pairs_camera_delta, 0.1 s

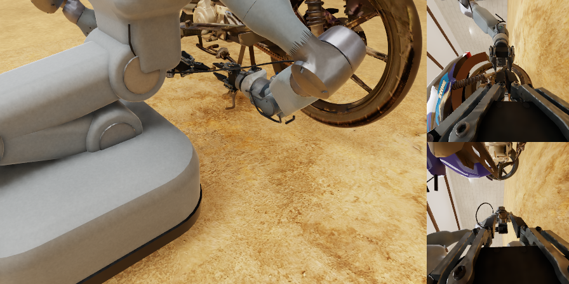R 7 -251 1131, -64 -44 63, 7 79 61, 34. L -20 -252 1137, 86 27 -44, 7 79 61, 5. Camera 767, 0 -81 -59

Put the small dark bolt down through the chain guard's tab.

R: position x=-1 y=-1 z=+1 rotation rx=+0.0 ry=-0.1 rz=-0.1 grip=-6 | L: position x=+0 y=+0 z=+0 grip=-5
